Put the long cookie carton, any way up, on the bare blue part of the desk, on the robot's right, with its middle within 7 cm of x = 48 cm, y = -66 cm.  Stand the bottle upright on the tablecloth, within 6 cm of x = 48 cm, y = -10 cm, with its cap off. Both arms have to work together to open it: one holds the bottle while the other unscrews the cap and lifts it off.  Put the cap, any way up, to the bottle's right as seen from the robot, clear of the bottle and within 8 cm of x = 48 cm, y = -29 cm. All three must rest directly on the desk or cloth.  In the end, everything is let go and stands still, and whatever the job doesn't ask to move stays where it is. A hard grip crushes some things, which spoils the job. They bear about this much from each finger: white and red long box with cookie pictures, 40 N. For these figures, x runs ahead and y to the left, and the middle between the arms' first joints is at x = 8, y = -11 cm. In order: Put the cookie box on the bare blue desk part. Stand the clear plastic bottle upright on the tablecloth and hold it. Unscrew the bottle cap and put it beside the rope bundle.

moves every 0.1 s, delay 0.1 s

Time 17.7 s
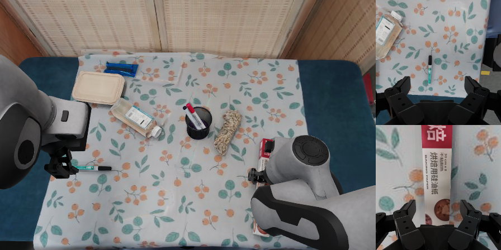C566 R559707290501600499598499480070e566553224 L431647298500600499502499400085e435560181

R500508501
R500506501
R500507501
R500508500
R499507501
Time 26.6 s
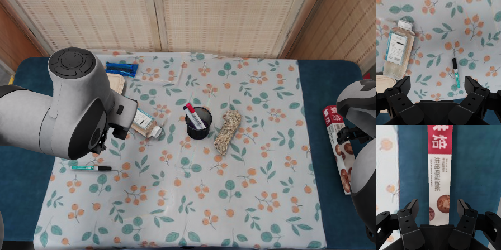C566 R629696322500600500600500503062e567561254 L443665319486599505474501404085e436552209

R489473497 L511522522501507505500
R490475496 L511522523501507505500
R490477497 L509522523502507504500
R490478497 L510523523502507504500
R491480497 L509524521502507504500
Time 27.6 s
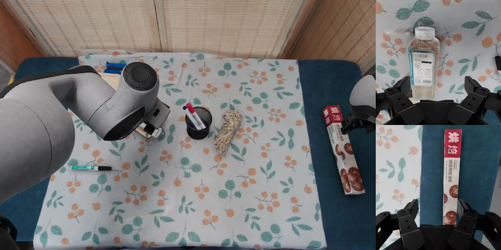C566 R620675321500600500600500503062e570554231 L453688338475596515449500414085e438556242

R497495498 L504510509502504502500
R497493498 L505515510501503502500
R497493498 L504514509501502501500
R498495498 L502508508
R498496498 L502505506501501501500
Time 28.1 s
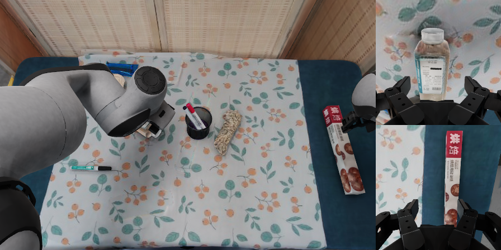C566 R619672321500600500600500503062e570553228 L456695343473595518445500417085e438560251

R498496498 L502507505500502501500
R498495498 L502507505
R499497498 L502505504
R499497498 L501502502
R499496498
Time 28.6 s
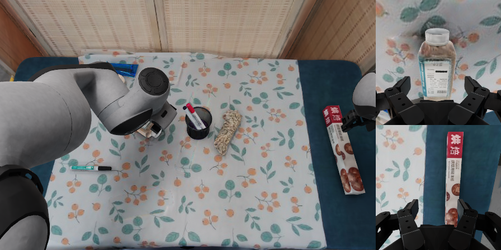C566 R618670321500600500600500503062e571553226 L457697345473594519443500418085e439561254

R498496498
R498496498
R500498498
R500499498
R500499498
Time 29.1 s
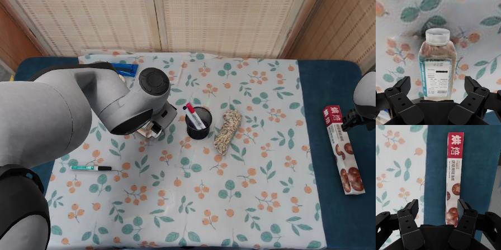C566 R617669321500600500600500503062e571553225 L457697345473594519443500418085e439561254

R500500498
R500500498
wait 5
L498506501500501501500
L497512502
L495520503
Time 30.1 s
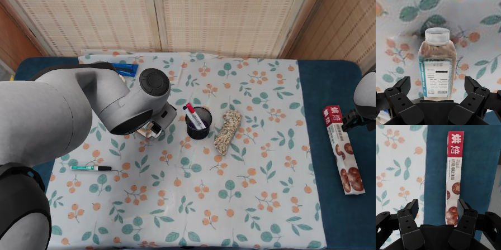C566 R618669321500600500600500503062e571553225 L456699345472594519443500418085e439562255

L495520505
L495516505
L497510503
L498508502
L498507502
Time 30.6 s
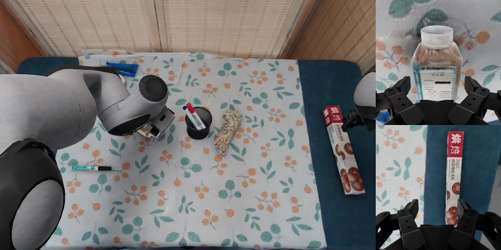C566 R618669321500600500600500503062e571553225 L454707347472594519442499418085e439566261

L498508502
L498507502
L498506501
L498505502
L498506502
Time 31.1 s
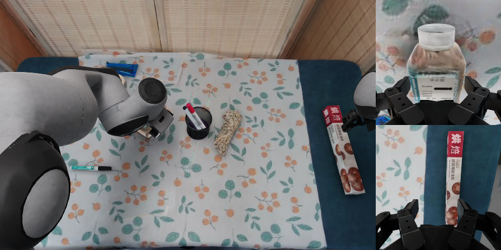C566 R618669321500600500600500503062e571553225 L453711348472594519442499418085e439568264

L499503501
hold
hold
hold
hold
L500500500500500500460
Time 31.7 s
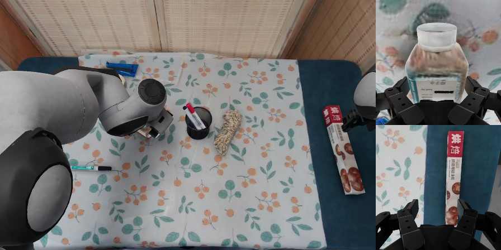C566 R618669321500600500600500503062e571553225 L453712348472594519442500418085e439569265

L500501500500500500460
L500501500500500500460
L500501500500500500463
L500501500500500500472
L500501500500500500475
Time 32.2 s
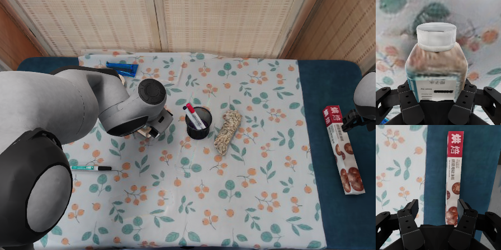C566 R618669321500600500600500503062e571553225 L452712348472594519442500418061e439568264

L500495500500500500475
L500489500500500500475
L500473500
L500458501
L499460500
L499473499
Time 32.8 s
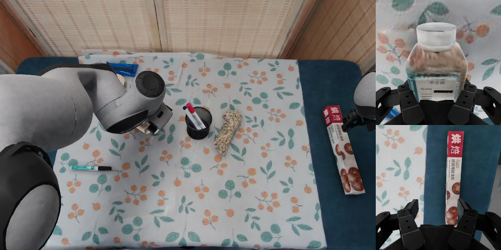C566 R618669321500600500600500503062e571553225 L453701349472594520443500418061e438565259

L500491498
L500496501
L499496501
L499496501
L499496501
L500496501
L500497501
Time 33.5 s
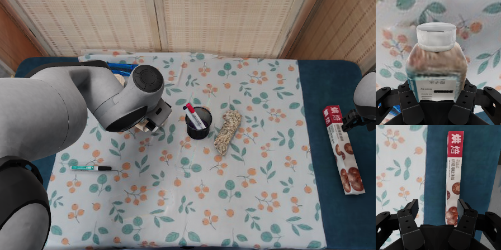C566 R618669321500600500600500503062e571553225 L452698348472594519443500418061e438562255

hold
hold
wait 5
L504496496498498496490
L508493493495497492490
R493499499500502500500 L513488488492496487490
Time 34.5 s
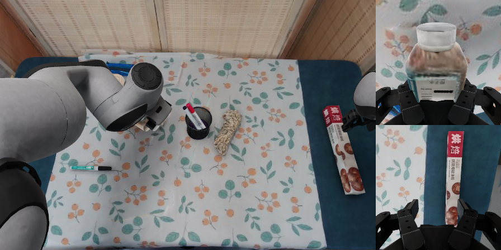C566 R618669321500600500600500503062e571553224 L454696348475595517444500417061e438562254

R486498499500504500500 L514486485491494485490
R474496499500506500500 L517486484491494483490
R468495498500508500500 L517486484491494483490
R465495497500509500500 L517487485491494483490
R466495497500509500500 L516487485491494483490
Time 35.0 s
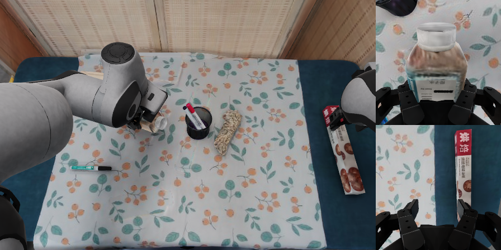C566 R607668321500600500600500492062e571553219 L461690340501600500454501411061e436559248

R467495497499509500500 L516487487492494483490
R466494497499509500500 L516488486493494483490
R465494497500509500500 L517490486493494483490
R466495497500509499500 L517491486494494483490
R466496497499509499500 L516492486494494483490
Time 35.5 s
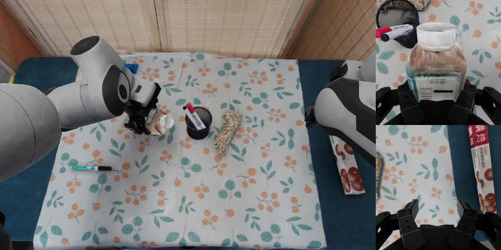C566 R590665320499600500597501477062e570553213 L469684334529595489463501407060e435557244

R466495498499509500500 L515492486494493482490
R465494498500509500500 L515494486494493482490
R465495497500509500500 L515495487495493482490
R465496497500509500500 L516497486496493482490
R465496497499509501500 L516497486496493482490
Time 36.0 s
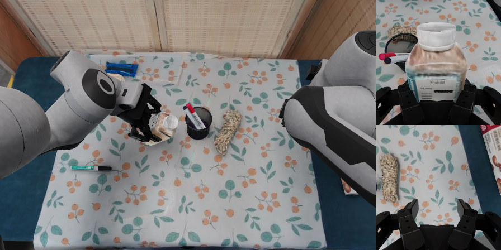C566 R571663319501600501592500460062e569553209 L479680326561578485475501403060e434557243

R466495497499510501500 L515499486497493482490
R465495497499510500500 L515500487497494482490
R464496498500509500500 L515502487497493482490
R464496498500509500500 L515503487497493482490
R465496497500509500500 L514506488498494483490
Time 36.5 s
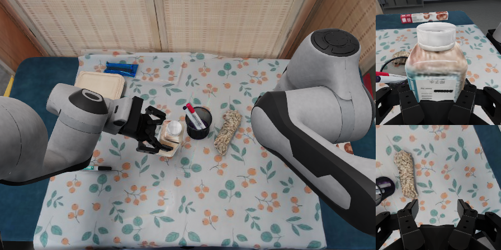C566 R553660318500600500583500445062e566553208 L487680319584553489487501401060e431558246

R465497497499509500500 L512509489498495485490
R465498498499509500500 L508513494498496490490
R465498499499509500500 L505513496498497493490
R464499499499509500500 L502513498498499497490
R464499498499509501500 L500512499
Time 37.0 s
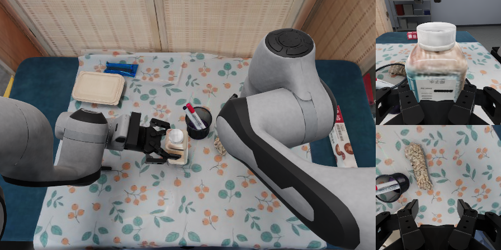C566 R535659317500600501573500432062e564553209 L492685315593536494494501400060e427562254

R465500499499510500500 L499511500
R465500499499510500500 L500509499
R463501499500509500500 L500508499
R464501498500509500500 L500507500
R465502499500509500500 L500505500
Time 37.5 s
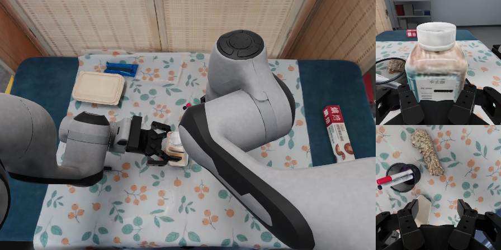C566 R517659316500600501560500420062e560552213 L492689315593535494494501400060e425564258

R464502499499509500500 L500504498
R464502500499509501500 L500502498
R467502499499509501500 L500502499
R478502499499505500500 L500502499
R483502500499504500500 L500502499
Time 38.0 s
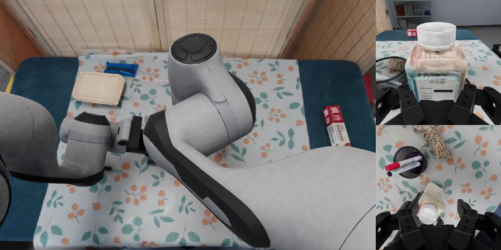C566 R501659316500600500547500412062e556552218 L492690315593535494494501400060e425565259

R484502500499505500500 L500502499
R482502499500504500500 L500502498
R484502498500503500500 L500502498
R490502500500503500500 L500502498
R492502501 L500502498
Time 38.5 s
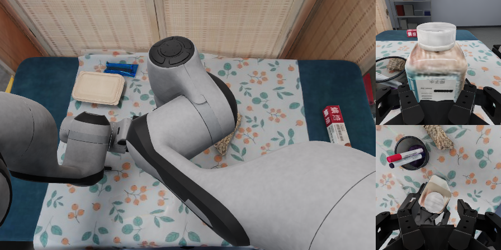C566 R493660315500600501541501409062e553552221 L492690315594535494494500400060e425565259

R491502501499502500500 L500502498
R491501500 L500502499
R492501500499502500500 L500502499
R492502499 L500502499
R494502499 L500502499
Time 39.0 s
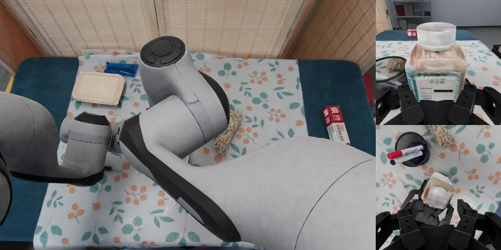C566 R489660315500600500538500407062e552552223 L492690315594535494494500400060e425565259

R496501499 L500502499
L500502499
L500502499
L500502499
L500502499
L500502499
hold
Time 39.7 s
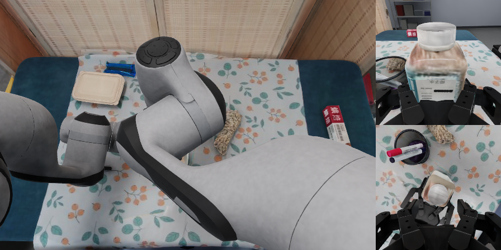C566 R488661315500600500537500407062e551552224 L492690315594535494494500400060e425565259

hold
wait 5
R501504501
R502508501
R503514502
R502515501
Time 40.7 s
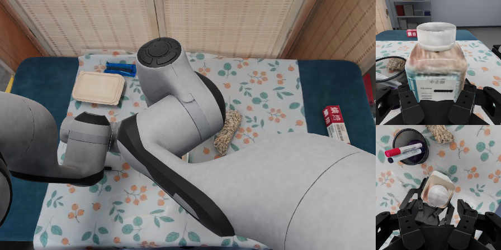C566 R489663315500600499537499407062e551553225 L492690315594535494494500400060e425565259

R502513501
R502508501
R501506501
R501507501
R500508501
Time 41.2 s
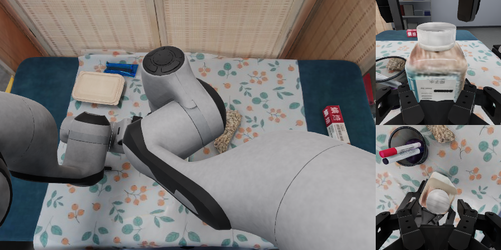C566 R489668315500600499537499407062e550553227 L492690315594535494494500400060e425565259

R501507501
R501506501
R501505500
R500504501501501500460
R500502501501501500460
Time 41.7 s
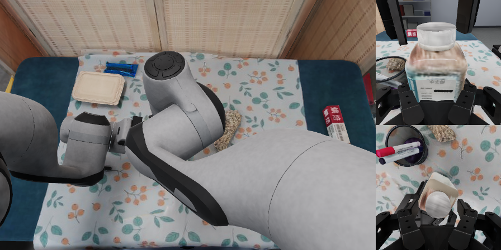C566 R489671315500600499537499407060e549553228 L492690315594535494494500400060e425565259

R500501500501500500462
R501501500501500499472
R501501500501500499481
R501500501501500500483
R501500501500500500483
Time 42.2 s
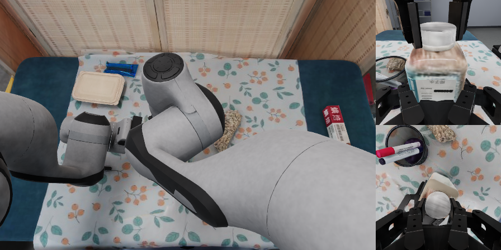C566 R489671315500600500537500407037e549553228 L492690315594535494494500400060e425565259

R501500501500500500483
R501500501
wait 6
R500500500500477500490
R500500500500453500490
R500500500500448500490
R500500500500469500490
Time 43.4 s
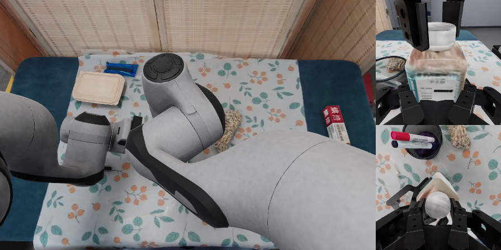C566 R489671315500600500573500431037e549553228 L492690315594535494494500400060e425565259

R500500500500468500490
R500500500500452500490 L500501499
R500500500499448501490 L500501499
R500500500499468501490 L500501499
R500499500500466501490 L500501499
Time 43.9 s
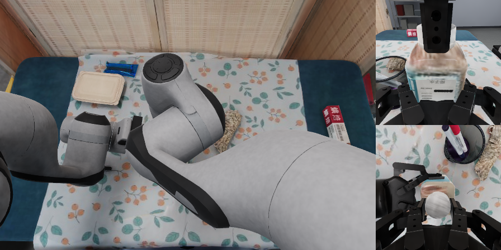C566 R489671315500600500600500498037e549553228 L492690315594535494494499400060e425565259

R500499500500452500490 L500501499
R499499500500448500490 L499501498
R500500500500468500490 L499501498
R500502500500467500490 L500502498
R500501500500476500490 L500502498
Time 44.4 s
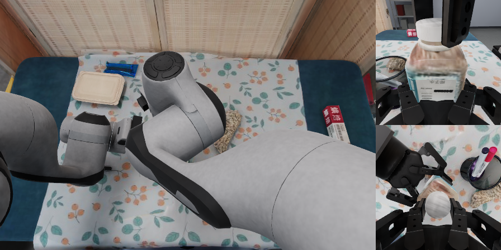C566 R489670315500600500580500560037e550553228 L492690315594535494494499400060e425565259

R500500500499492500490 L500502498
R500496500 L500501498
R500493500 L500501498
R500492500 L500502498
R500492500 L500502498
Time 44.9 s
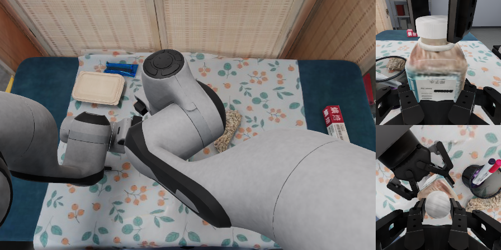C566 R489669315500600500566500575037e550553228 L492690315594535494494499400060e425565259

R500496500 L500502498
R500499498 L500502499
R500499498 L499502499
R499499498 L499502499
R499499498 L499502499
R499499498
R499498498
R499499499
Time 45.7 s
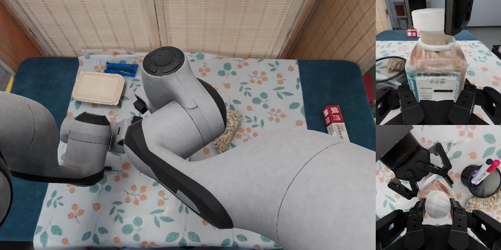C566 R490667316500600500566500575037e550553227 L492690315594535494494500400060e425565259

hold
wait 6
R501494500
R502488500
R516487499
R529491498
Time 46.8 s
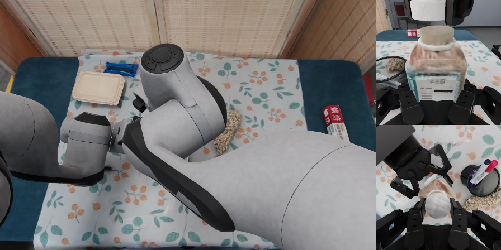C566 R489665316500600500566500575037e551553226 L492690315594535494494500400060e425565259

R537498497
R535500496
R532500497
R534500498
R535503498
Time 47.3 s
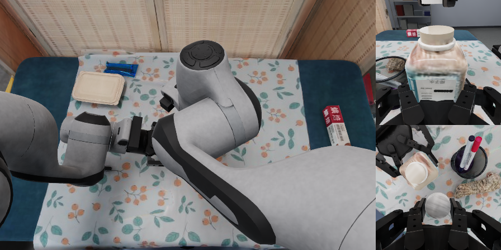C566 R505663314500600499566500575037e557552219 L492690315594535494494500400060e425565259

R534506497
R532512498
R531515498
R528520499
R525522498
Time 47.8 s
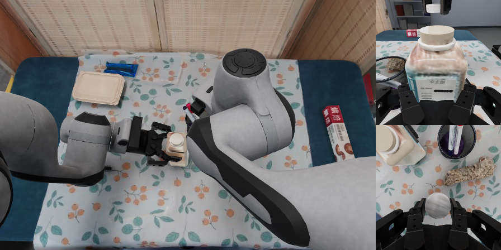C566 R523669313500600499566500575037e560552215 L492690315594535494494500400060e425565259

R521526499
R519529500
R518530500
R518530500
R517529500
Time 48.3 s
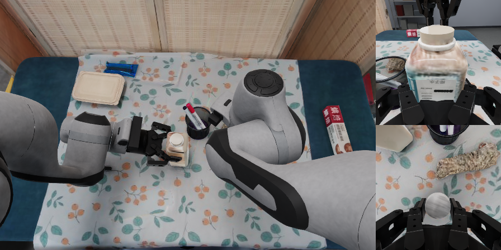C566 R534682313500600499566500575037e559552221 L492690315594535494494500400061e425565259

R517529500
R516530500
R515531500
R512532500
R509531500
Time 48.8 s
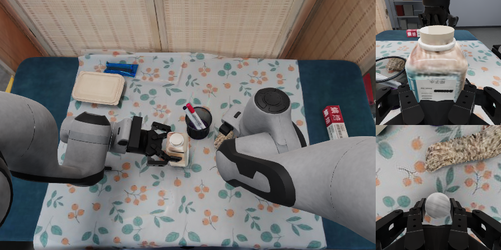C566 R542698312501600499566500575037e557553232 L492690315594535494494500400061e425565259

R505519500
R503515500
R502514500
R503518500
R502514501
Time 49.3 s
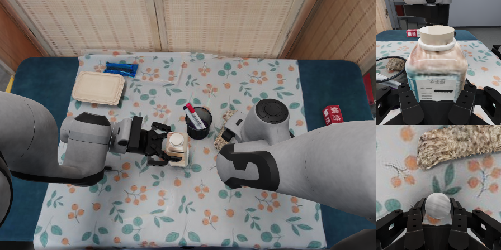C566 R544708312500600499566500575037e553556242 L492690315594535494494500400061e425565259

R500509501
R500507501
R500509500
R500508501
R500506501
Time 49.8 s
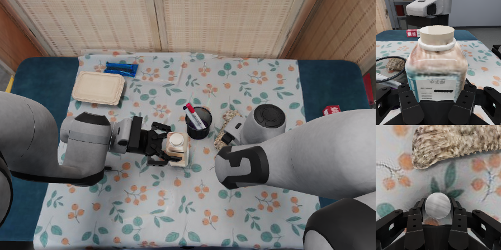C566 R544713312500600499566500575037e551558248 L492690315594535494494500400061e425565259

R500506500
R501507500
R500504500
R500503501
R500503501
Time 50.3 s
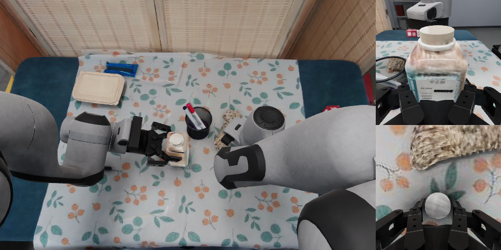C566 R544715312500600500566500575037e551559250 L492690315594535494494500400061e425565259

R500503501
R500503501
R500503501
R500503501
R500503501
R500503501
R500503501
R500503501
R500503501
R500503501
R500503501500500500525 L499501499500499500525
R500502501500500500525 L499501499500499500525
R500502501500500500525 L498501499500500500525
R501500501501500500516 L499497503501500499517
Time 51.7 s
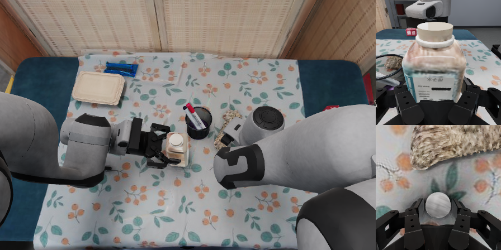C566 R544716312500600499566500575046e551559251 L492691314593535494494499400068e425565259

R501493500500500500507 L495493505501500499508
R500487499 L492493502
R500473498 L483487501
R500464498 L478482500
R501471497 L482484500
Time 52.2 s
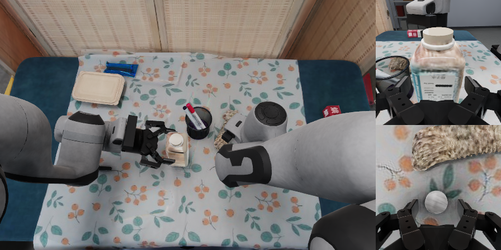C566 R544709313500600500566500575062e553557245 L487688315594534494494500400085e424564257

R501470497 L480483499
R501466497 L476481500
R500463498 L467474501
R502471497 L467473501
R502492498 L482484500
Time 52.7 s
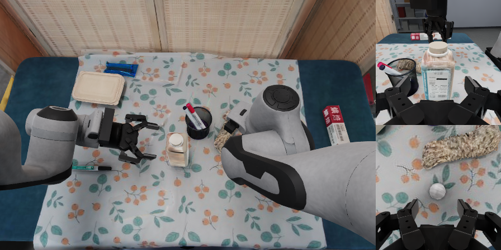C566 R544693313500600500566500575062e559553228 L476679316594535495494501400085e424560249

L492492501
L497496500
L495495500
L495496500
L497497500
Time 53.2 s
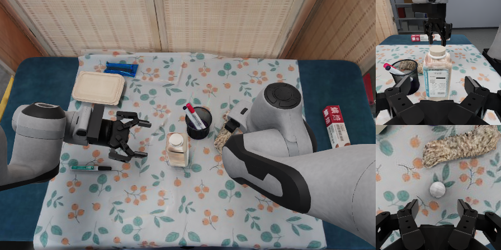C566 R544691312500600500566500575062e559552226 L470674316594534494494500400085e424558246

hold
hold
hold
hold
hold
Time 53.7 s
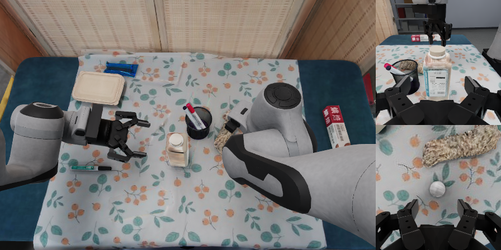C566 R544691312500600500566500575062e559552226 L469674316594534494494500400085e424558246

hold
hold
hold
hold
hold
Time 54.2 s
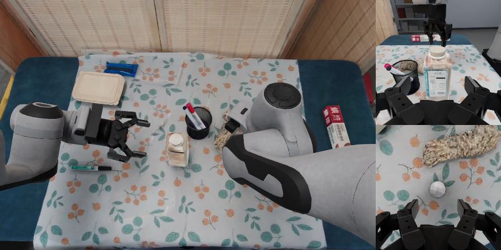C566 R544691312500600500566500575062e559552226 L469674316594534494494500400085e424558246

hold
hold
hold
hold
hold
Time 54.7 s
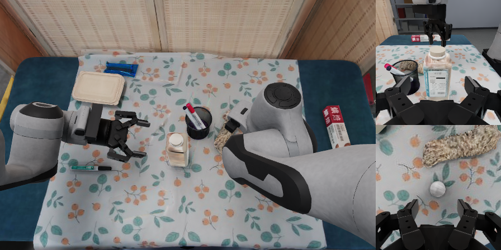C566 R544691312500600500566500575062e559552226 L469673316594534494494500400085e424558246

done
